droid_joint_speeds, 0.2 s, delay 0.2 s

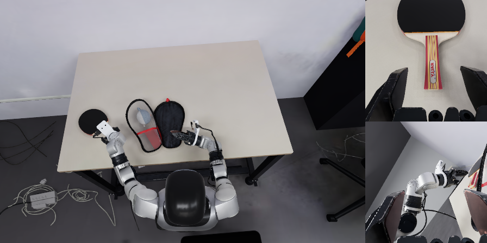R joints -43 -7 -3 44 47 49 64, 328 58 147, 17 93 34, 54 20 -82, 69. L joints -41 38 23 30 -45 58 47, 362 392 69, 48 57 -67, 76 -65 -1, 61. Camera -102 -7 1072, 47 2 -88, 1 -100 -2

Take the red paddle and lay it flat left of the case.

[0.00, 0.00, 0.00, 0.00, 0.00, 0.00, 0.00, 0.18, 0.00, 0.00, -0.01, 0.03, 0.01, -0.02, -0.02, 0.27]
